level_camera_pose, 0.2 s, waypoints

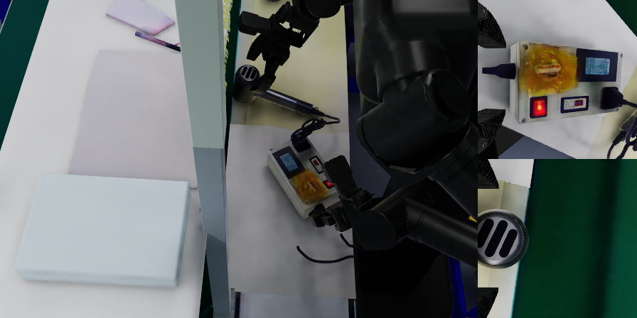R 31 1264 1029, -47 88 -4, -7 0 100, 105. L 216 1265 636, -17 85 51, 88 -10 46, 71. Camera 1347, 0 85 52, 100 0 0
R508816507453588496493500600105 L554816409483585551588490546071

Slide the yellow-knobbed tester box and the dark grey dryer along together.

R506819507453588496493501600102 L554822410483584551588490546072
